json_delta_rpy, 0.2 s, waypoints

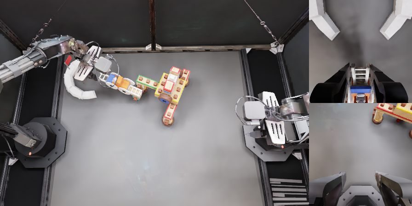R -2 -293 235, -1 42 -91, 100 0 -2, 50. L 252 220 95, -12 -29 -95, 91 -41 1, 31. Camera -146 0 925, 31 0 -95, -3 -100 -1

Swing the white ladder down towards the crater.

{"right": {"position": {"x": -0.3, "y": 2.3, "z": -5.1}, "rotation": {"roll": -1.5, "pitch": 0.3, "yaw": 0.0}, "grip": 0.92}, "left": {"position": {"x": -1.3, "y": 7.1, "z": -35.4}, "rotation": {"roll": -4.4, "pitch": 3.5, "yaw": 0.3}, "grip": 0.48}}
